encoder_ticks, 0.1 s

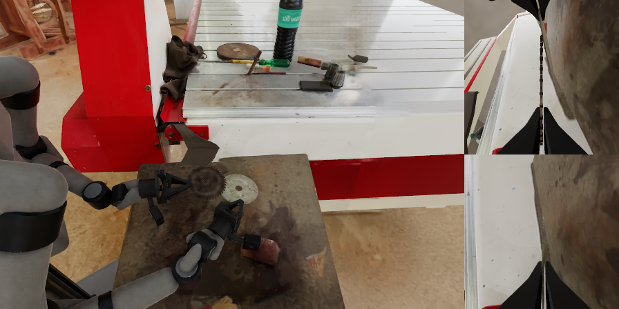R joints 30 25 15 -120 114 30 5, 457 -211 11, 91 39 -12, -14 2 -99, 3. L joints 15 30 -63 -118 -110 39 -9, 355 -83 38, 92 -38 -10, -2 22 -98, 3. Camera 194 -525 599, 43 58 -69, 82 -57 2
2394,2333,2218,687,3349,2387,2109,3,2222,2393,1334,704,791,2490,1944,3

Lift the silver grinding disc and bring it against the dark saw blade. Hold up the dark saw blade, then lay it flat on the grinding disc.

2398,2358,2217,667,3372,2366,2125,0,2222,2393,1334,705,791,2490,1940,0
